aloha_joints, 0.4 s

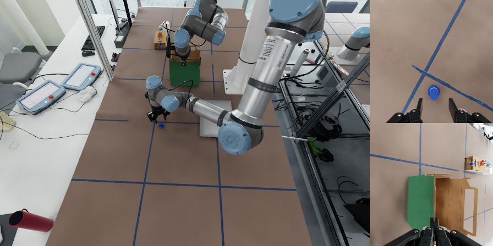R joints 25 -3 61 -139 94 65, 422 71 251, 0 -57 -82, -1 -82 57, 4. L joints -53 -110 -88 -105 -125 14, 558 420 67, 0 0 -100, -89 -46 0, 55. Camera 378 1109 1013, 2 -58 -82, -100 -4 -1
[-0.929, -1.911, -1.537, -1.837, -2.188, 0.248, 0.63, 0.439, -0.054, 1.059, -2.419, 1.644, 1.141, 0.04]

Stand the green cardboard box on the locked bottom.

[-0.929, -1.911, -1.537, -1.837, -2.188, 0.248, 0.62, 0.433, -0.035, 1.024, -2.411, 1.639, 1.145, 0.00]
